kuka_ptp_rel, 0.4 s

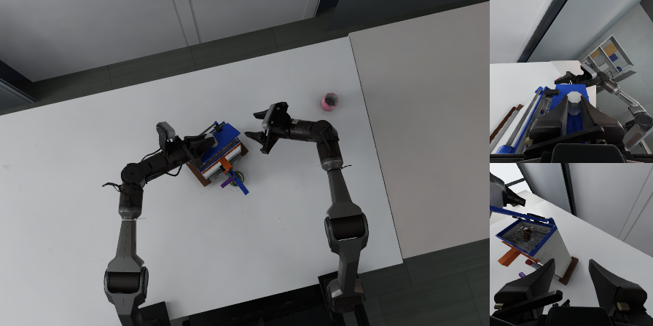R joints 0 124 -103 64 62 -79, 533 -154 187, 39 75 -53, 80 -56 -21, 61. L joints -16 125 -112 -82 59 44, 499 -20 286, 28 -94 -21, -62 -34 71, 22. Camera 237 -64 1499, 15 -3 -99, -22 -98 0

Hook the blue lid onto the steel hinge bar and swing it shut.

R: GRIP(60.1)
L: PTP_REL {A1 0.73, A2 2.08, A3 -2.29, A4 -0.18, A5 1.47, A6 -0.38}
L: GRIP(0.0)
